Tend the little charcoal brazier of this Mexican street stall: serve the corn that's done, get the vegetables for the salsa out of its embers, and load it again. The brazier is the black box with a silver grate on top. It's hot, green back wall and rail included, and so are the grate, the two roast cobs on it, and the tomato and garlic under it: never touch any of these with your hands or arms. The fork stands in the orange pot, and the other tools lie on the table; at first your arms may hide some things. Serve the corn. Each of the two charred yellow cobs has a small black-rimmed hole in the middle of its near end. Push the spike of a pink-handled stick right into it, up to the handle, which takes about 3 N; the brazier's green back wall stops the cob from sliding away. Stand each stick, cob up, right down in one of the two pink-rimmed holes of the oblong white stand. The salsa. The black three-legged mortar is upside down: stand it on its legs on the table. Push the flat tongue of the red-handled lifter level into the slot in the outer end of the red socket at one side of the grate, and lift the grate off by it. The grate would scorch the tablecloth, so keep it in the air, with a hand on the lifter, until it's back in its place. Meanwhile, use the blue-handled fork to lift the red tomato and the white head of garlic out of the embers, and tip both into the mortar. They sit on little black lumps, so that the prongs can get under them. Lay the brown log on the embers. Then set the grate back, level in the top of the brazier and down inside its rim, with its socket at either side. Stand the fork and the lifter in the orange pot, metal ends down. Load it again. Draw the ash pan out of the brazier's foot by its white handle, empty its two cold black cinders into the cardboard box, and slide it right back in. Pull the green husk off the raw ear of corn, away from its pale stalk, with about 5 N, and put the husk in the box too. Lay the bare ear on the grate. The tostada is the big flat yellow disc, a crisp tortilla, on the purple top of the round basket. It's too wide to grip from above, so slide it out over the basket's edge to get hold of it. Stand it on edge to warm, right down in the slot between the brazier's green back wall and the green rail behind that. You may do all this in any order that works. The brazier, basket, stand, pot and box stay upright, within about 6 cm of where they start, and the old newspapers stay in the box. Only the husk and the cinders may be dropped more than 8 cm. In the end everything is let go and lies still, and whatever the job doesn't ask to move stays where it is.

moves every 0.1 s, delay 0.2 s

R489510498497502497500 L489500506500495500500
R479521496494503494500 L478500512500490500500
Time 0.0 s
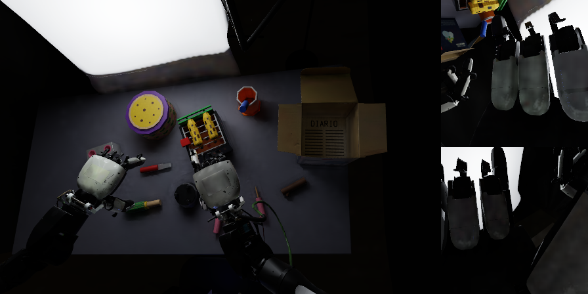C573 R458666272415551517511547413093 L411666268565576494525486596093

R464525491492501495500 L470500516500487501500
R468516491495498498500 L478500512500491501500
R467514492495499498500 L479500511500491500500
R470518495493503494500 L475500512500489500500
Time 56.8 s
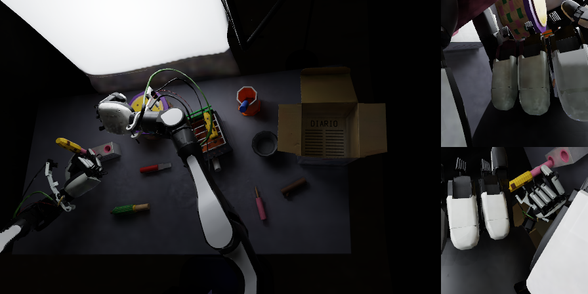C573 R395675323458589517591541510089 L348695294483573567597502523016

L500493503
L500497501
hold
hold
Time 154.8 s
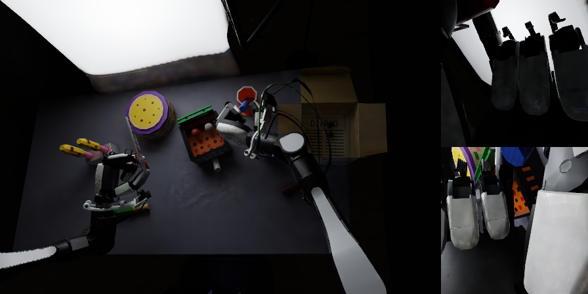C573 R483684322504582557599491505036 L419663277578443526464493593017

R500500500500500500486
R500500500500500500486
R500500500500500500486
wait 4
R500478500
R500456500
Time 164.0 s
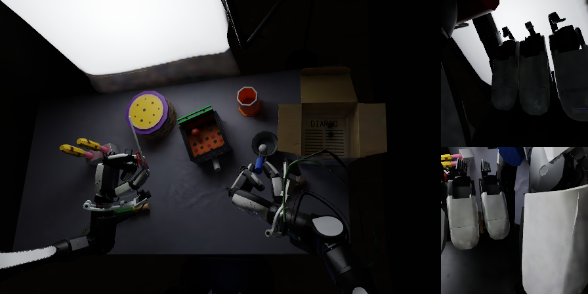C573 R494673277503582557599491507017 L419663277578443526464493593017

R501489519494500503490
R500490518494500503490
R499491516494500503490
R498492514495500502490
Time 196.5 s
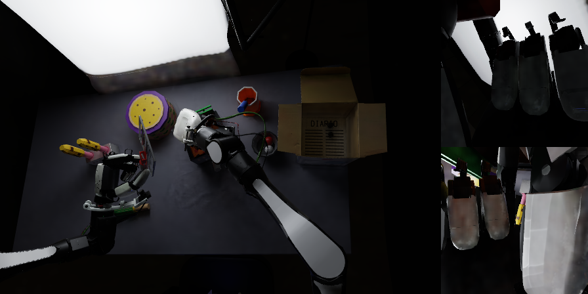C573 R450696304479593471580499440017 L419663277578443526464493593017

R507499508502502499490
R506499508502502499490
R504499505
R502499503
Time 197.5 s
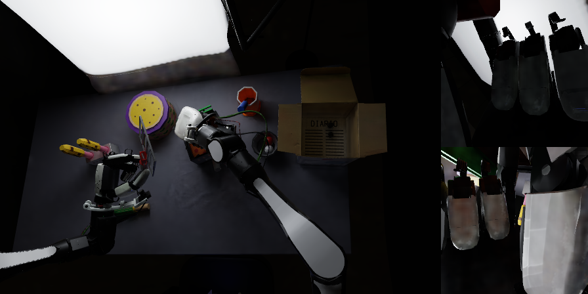C573 R451696305478594472579500439017 L419663277578443526464493593017

R499500499500500500506
R499500500500500500505
R500500499500500500505
R500500500500500500505
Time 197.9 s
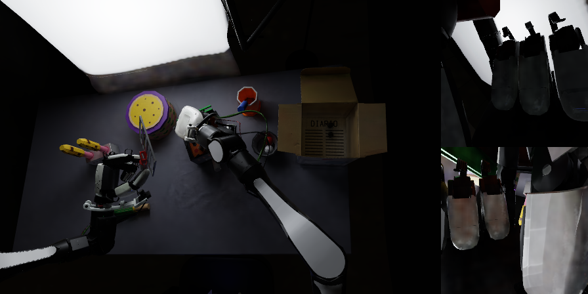C573 R452696306478594473579500438019 L419663277578443526464493593017

R499500499500500500505
R500500500500500500505
R500500500500500500505
R500485500500500500505
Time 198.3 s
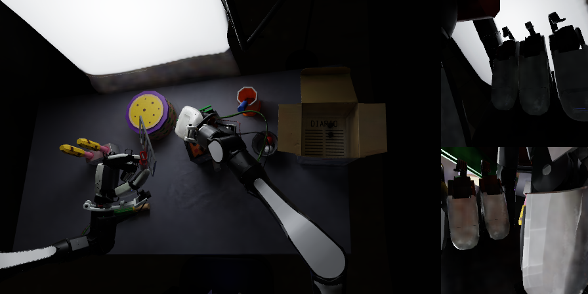C573 R452696305478594473579500438019 L419663277578443526464493593017

R500470499500500500505
R499468500501499501505
R504477494501497501505
R510487485500495500505
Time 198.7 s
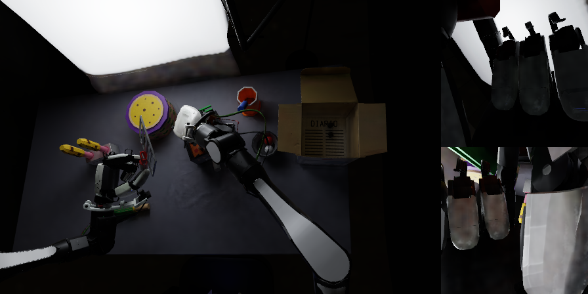C573 R452691305479594472579499438019 L419663277578443526464493593017

R518494474499492499505 L502503504498499505490
R522496469499490499505 L504507507496499510490
R524496467498490499505 L505506508495499511490
R526497467498491499505 L505504508495499510490
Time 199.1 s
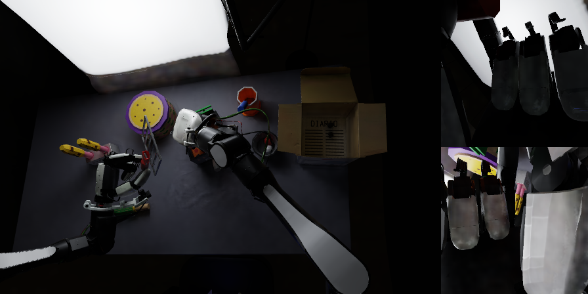C573 R455686299482594471584500446019 L419664278581448528464493593017

R527498467499492500505 L505505508495499510490
R527499467500492500505 L505505508495499511490
R527501466499491499505 L504505507495500511490
R525502464499491499505 L504504507495500510490
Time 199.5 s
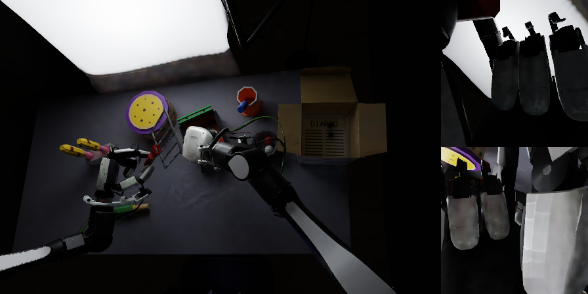C573 R463684287485594468591500458019 L420668282588465532463493593017

R523501464499491500505 L503505507495499511490
R523502464499490500505 L504505507495500511490
R524504465499490500505 L504506507495500511490
R522504470499492500505 L503505507496500510490
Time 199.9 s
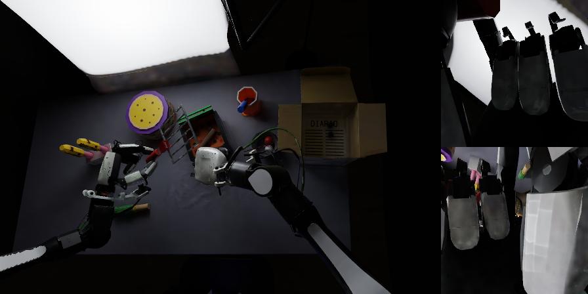C573 R471684274490594467596500471019 L421671284592484535463493593017

R527504474499494500505 L503504507495500509490
R532504476500494499505 L503505507495501511490
R535505478500496498505 L503505506495501510490
R523503486499498499505 L502506508494501512490
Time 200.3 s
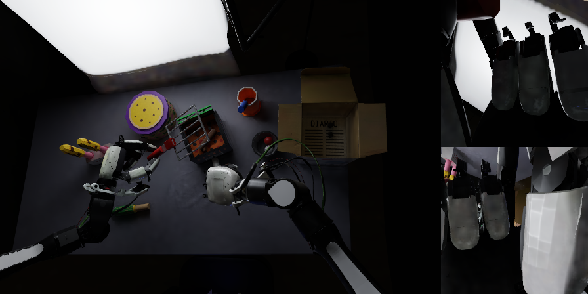C573 R478685264492594466599502483019 L421674287593502536464494593017

R511502494499500499505 L502508509493502514490
R503501499500500500505 L501507511493502515490
R501501500500500500505 L500507511493501515490
R501501500499501499505 L502508508495501508490
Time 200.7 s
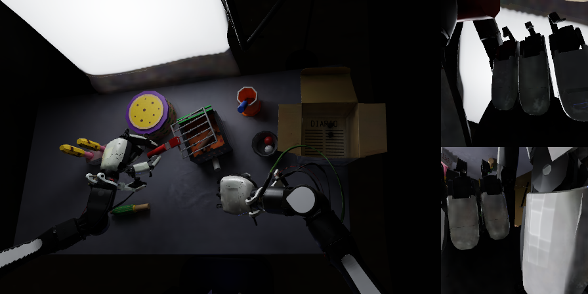C573 R485686260494594466599501487019 L420678290591526533467495594017

R501500500500501499505 L504508505498501502490
R500499501501500500505 L502510502499501502490
R500500500500500501505 L501509501
R500500499499500500505 L502509501499501501490
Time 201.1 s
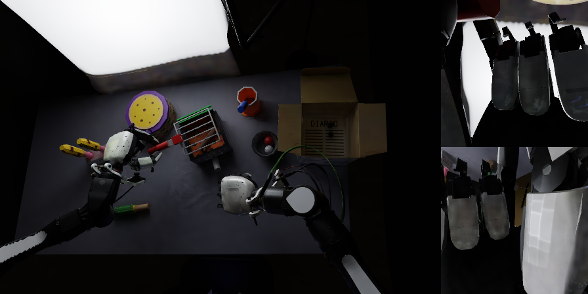C573 R486687260495594466599500486019 L420681293587538531468496595017

R501500500500500499505 L501509501499501502490
R500500501500500500505 L501508501
R499499500500500501505 L502507500499500501490
R500500500500500500505 L502504500
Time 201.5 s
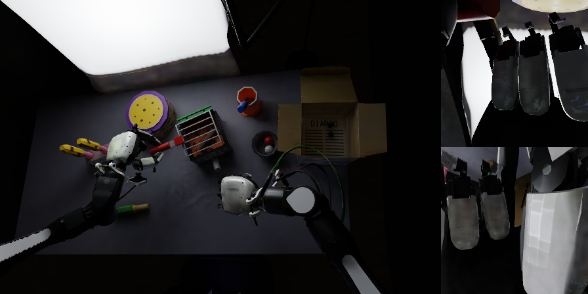C573 R486687260495594465599500486019 L419685293587540530469497595017

R500500500500500500505 L502501500
R500500500500500500505
R500500500500500500505
R500500500500500500505
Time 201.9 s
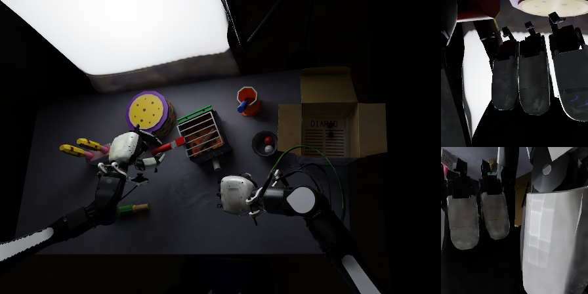C573 R486686260495594466599500486019 L420686293586541530469497595017

R500500500500500500505
R500500500500500500505 L503500502497500503490
R500500500500500500505 L505500504495499506490
R500500500500500500505 L507502504497498502490
R500500500500500500505 L505505502
R500500500500500500505 L500509500
R500500500500500500505 L498509500
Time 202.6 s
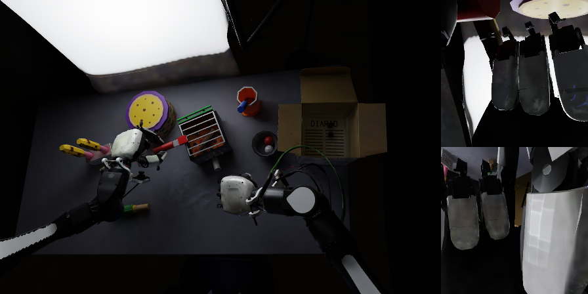C573 R486686260495594466599500486019 L421687294584546529468500595017

R500500500500500500505 L499509500
R500500500500500500505 L500508499
R500500500500500500505 L500505499
R500500500500500500505 L499502500
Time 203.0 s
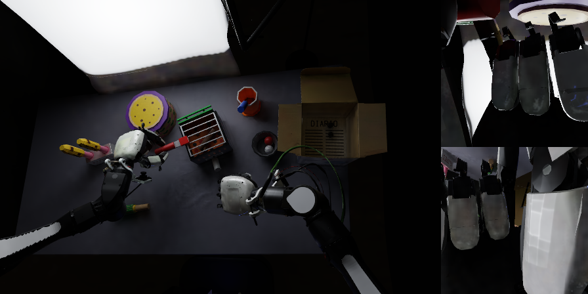C573 R486686260495594466599500486019 L421690294584546529467500595017

R500500500500500500505
R500500500500500500505
R500500500500500500505
R500500500500500500505
R500500500500500500505 L500503499
R500500500500500500505 L500505499
R500500500500500500505 L500507499
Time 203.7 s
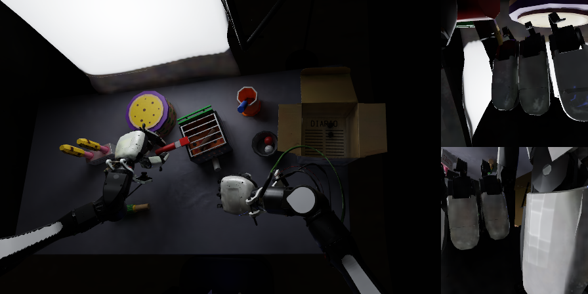C573 R486686260495594466599500486019 L421691294584546529467500595017

R500500500500500500505 L499507500
R500500500500500500505 L499507500499500501490
R500500500500500500505 L499508500
R500500500500500500505 L500505501
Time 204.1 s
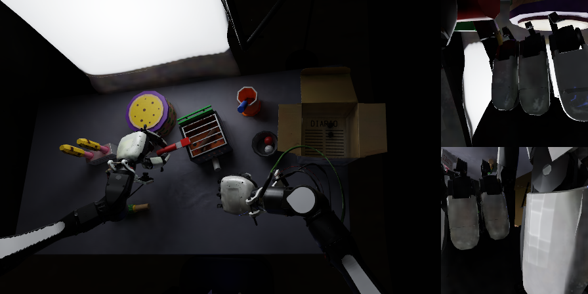C573 R486686260495594466599500486019 L421693294584546529467500595017

R500500500500500500505 L500503502
R500500500500500500505 L500501503
R500500500500500500505 L500501504
R500500500500500500505 L500501502
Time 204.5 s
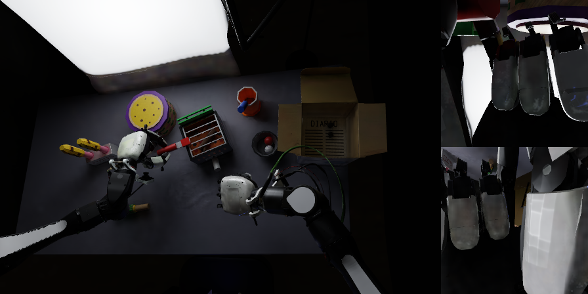C573 R486686260495594466599500486019 L420694294583547529467500594017

R500500500500500500505 L501500500
R500500500500500500505
R500500500500500500505
R500500500500500500505
R500500500500500500505
R500500500500500500505 L499501499
R500500500500500500505 L496502498
R500500500500500500505 L492502497
R500500500500500500505 L489502496
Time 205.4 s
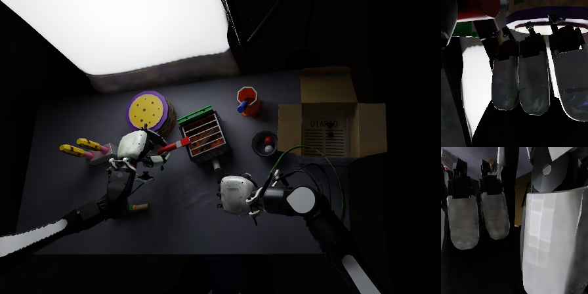C573 R486686260495594466599500486019 L420695295583547529467500594017

R500500500500500500505 L485502495
R500500500500500500505 L482501494
R500500500500500500505 L482501494
R500500500500500500505 L484501494
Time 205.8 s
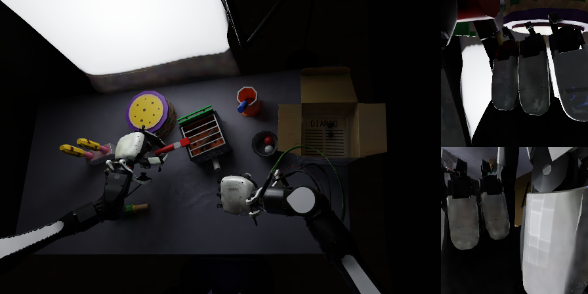C573 R486686260495594466599500486019 L418695294584546529468500595017

R500500500500500500505 L488501495
R500500500500500500505 L488496495
R500500500500500500505 L487491495
R500500500500500500505 L489493496
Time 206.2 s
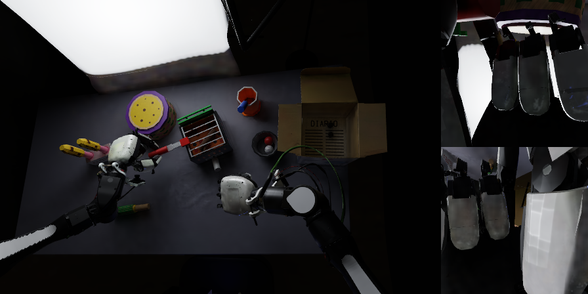C573 R486686260495594466599500486019 L413695292584546529467500595017

R500500500500500500505 L494497498
R500500500500500500505 L498500499
R500500500500500500505
R500500500500500500505
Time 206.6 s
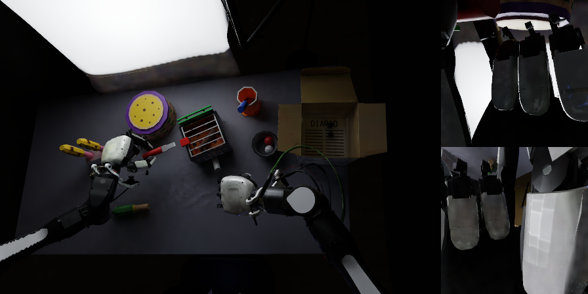C573 R486686260495594466599500486019 L410692291583547529467500594017

R500500500500500500505 L499501499
R500500500500500500505 L499500499
R500500500500500500505 L500483509506505502490
R500500500500500500505 L502466519512510503490
R500500500500500500505 L503461525515512505490
R500500500500500500505 L502468525515511507490
R500500500500500500505 L508480524513511509490
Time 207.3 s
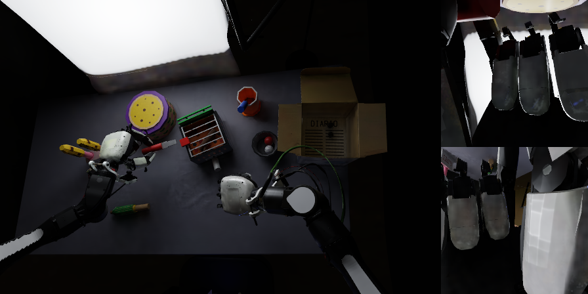C573 R486686260495594466599500486019 L412685295585547525477490597017

R500500500500500500505 L514489523512512511490
R500500500500500500505 L522497523511513511490
R500500500500500500505 L528502522510513512490
R500500500500500500505 L530501523511513512490
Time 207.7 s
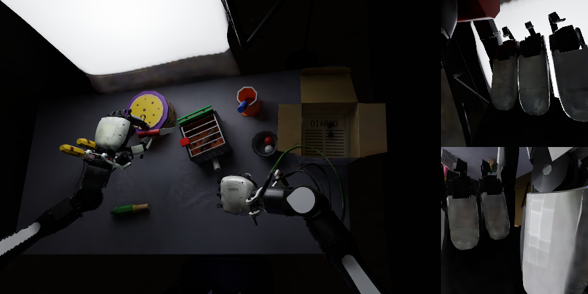C573 R486686260495594466599500486019 L414677304581555521495471596017

R500500500500500500505 L532499523511512511490
R500500500500500500505 L530494523512512511490
R500500500500500500505 L529490523512512511490
R500500500500500500505 L525487523513511512490
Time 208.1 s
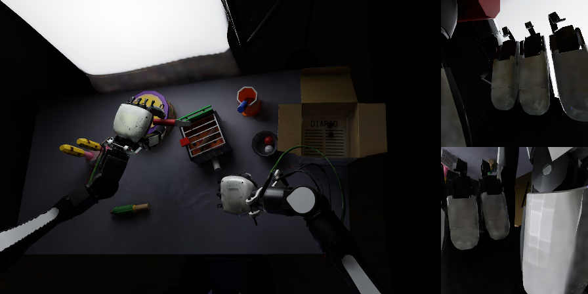C573 R486686260495594466599500486019 L425677312574565515518459589017

R500500500500500500505 L523485523513509512490
R500500500500500500505 L525487522512509513490
R500500500500500500505 L528489521512509513490
R500500500500500500505 L531493519512509514490
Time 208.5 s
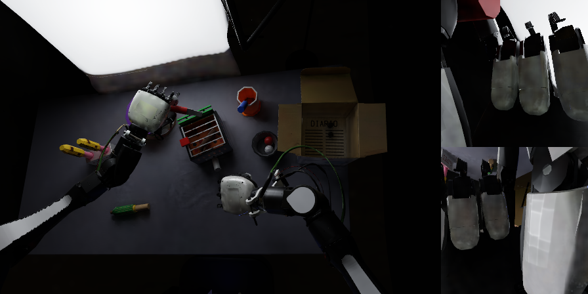C573 R486686260495594466599500486019 L435672321565574516538449577017

R500500500500500500505 L534496517512509514490
R500500500500500500505 L536496515511508515490
R500500500500500500505 L537495515511508515490
R500500500500500500505 L536493514511507515490
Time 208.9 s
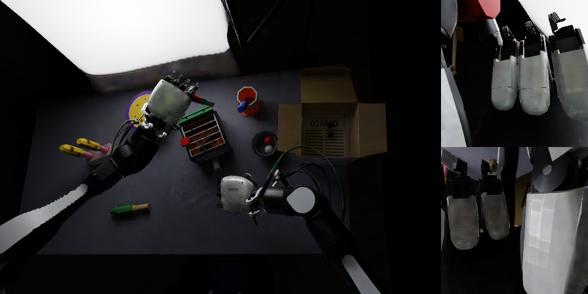C573 R486686260495594466599500486019 L447670328551583522558448563017

R500500500500500500505 L533493514512506516490
R500500500500500500505 L530496512511505516490
R500500500500500500505 L529498511511505516490
R500500500500500500505 L529504508510505517490
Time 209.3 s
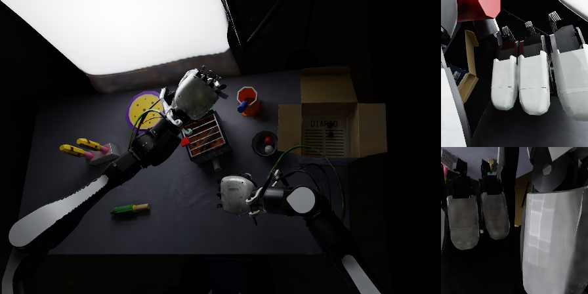C573 R486686260495594466599500486019 L458668333537588529572453551017

R500500500500500500505 L529509506511504517490
R500500500500500500505 L527517503508503513490
R500500500500500500505 L525523500506503510490
R500500500500500500505 L513518500503501506490
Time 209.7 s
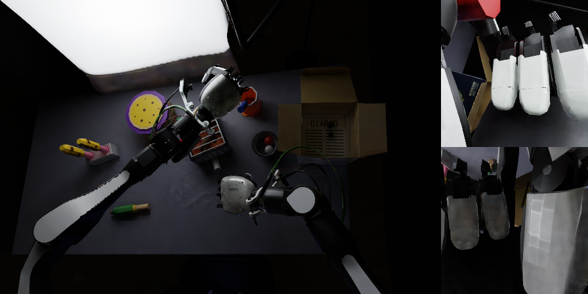C573 R486686260495594466599500486019 L469668336518590540585465540017

R500500500500500500505 L507517501
R500500500500500500505 L506516501
R500500500500500500505 L504516503
R500500500500500500505 L504515502
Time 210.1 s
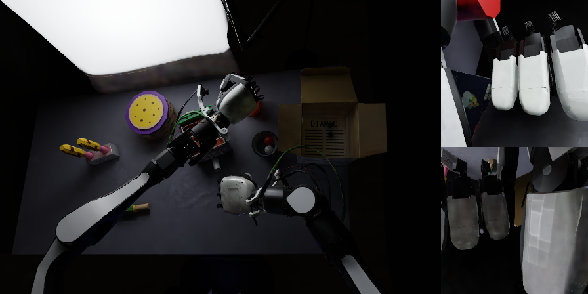C573 R486686260495594466599500486019 L477676336512590543589471536017

R500500500500500500505 L504513500
R500500500500500500505 L505509500
R500500500500500500505 L504508500
R500500500500500500505 L502506501
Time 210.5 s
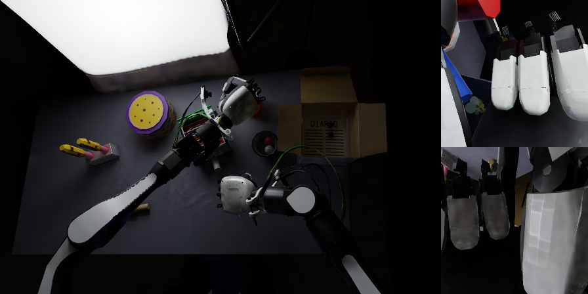C573 R486686260495594466599500486019 L478682336511590543589472536017

R500500500500500500505 L502507501
R500500500500500500505 L502508501
R500500500500500500505 L501506501
R500500500500500500505 L501503500
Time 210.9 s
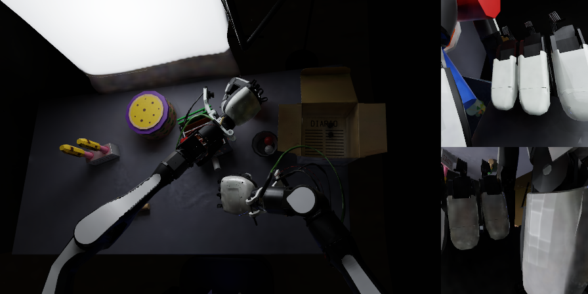C573 R486686260495594466599500486019 L479684337511589543589471536017

R500500500500500500505
R500500500500500500505
R500500500500500500505
R500500500500500500505 L500499501501500500515
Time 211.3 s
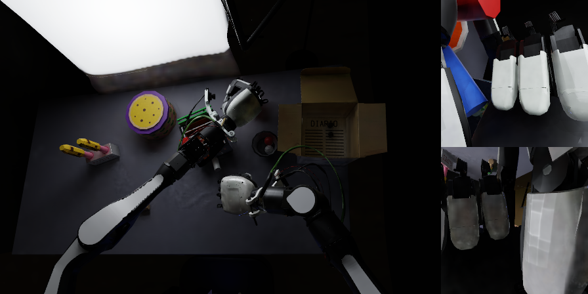C573 R486686260495594466599500486019 L479686336511590543589472536017

R500500500500500500505 L500499500500500500515
R500500500500500500505 L500500500500500500512
R500500500500500500505 L500500500500500500507
R500500500500500500505 L500500500500500500505
R500500500500500500505
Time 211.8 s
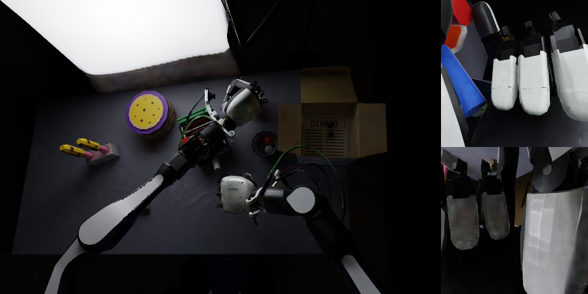C573 R486686260495594466599500486019 L479686337511589544589472536021

R500500500500500500505
R500500500500500500505
R500500500500500500505
R500500500500500500505
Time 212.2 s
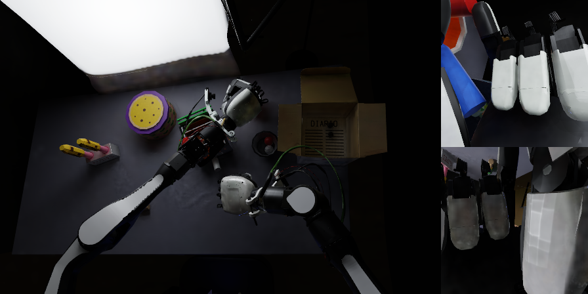C573 R486686260495594466599500486019 L479686337511589544589471536022

R500500500500500500505
R500500500500500500505
R497500501498504502525 L497485500500500500506
R494501501495508504525 L494471500500500500506
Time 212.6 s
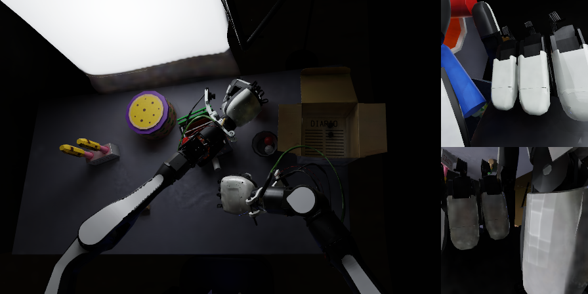C573 R486686260495594466599500486019 L479686337511589544589471536022

R494501502495508504520 L495465500500500498506
R497502501497504501512 L487475500498500496505
R499502501499501500508 L482491496495500495500
R500501501500500500507 L471502492493499494500
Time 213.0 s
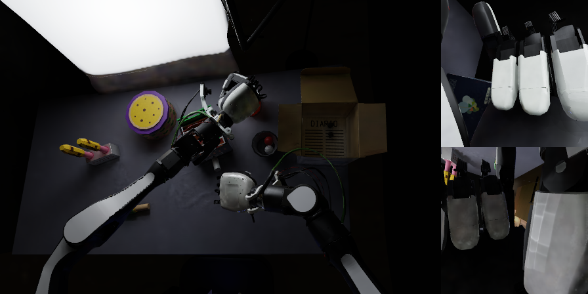C573 R484686260488592462598504479036 L479677337511589545589471536024

R500501500500500500506 L464505489491498492500
R500501500500500500505 L461505488491498490500
R500501500500500500505 L462504486491498490500
R500500500500500500505 L464503483492498490500
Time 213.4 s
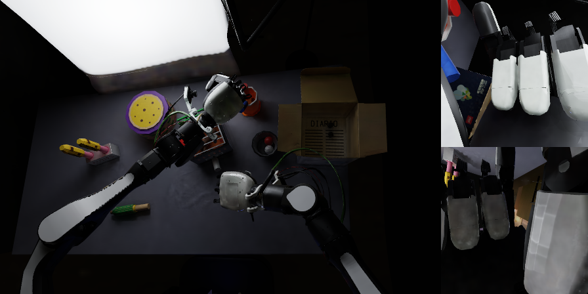C573 R484686260487591461597504477039 L470675334519591537585466539025

R500500500500500500505 L465503481492498491500
R500500500500500500505 L466504479492497491500
R500500500500500500505 L466505478492496491500
R500500500500500500505 L466506478492496491500
